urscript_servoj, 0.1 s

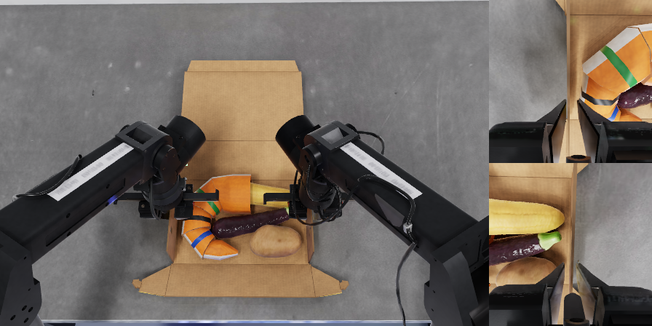R joints 32 108 81 -66 -1 30, 283 -120 61, -3 -1 -100, 2 -100 1, 13. L joints -31 104 79 -65 1 -32, 279 126 65, -3 -1 -100, 1 -100 1, 14. Camera -15 -15 848, 46 2 -89, 2 -100 -1
servoj([0.5631, 1.8854, 1.4215, -1.1439, -0.0146, 0.5299]) # right
rq_move(217) # right
servoj([-0.5390, 1.8150, 1.3781, -1.1322, 0.0114, -0.5540]) # left
rq_move(215) # left

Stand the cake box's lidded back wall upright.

servoj([0.5639, 1.8814, 1.4214, -1.1310, 0.0033, 0.5333]) # right
rq_move(215) # right
servoj([-0.5339, 1.8085, 1.3781, -1.1218, -0.0154, -0.5586]) # left
rq_move(213) # left
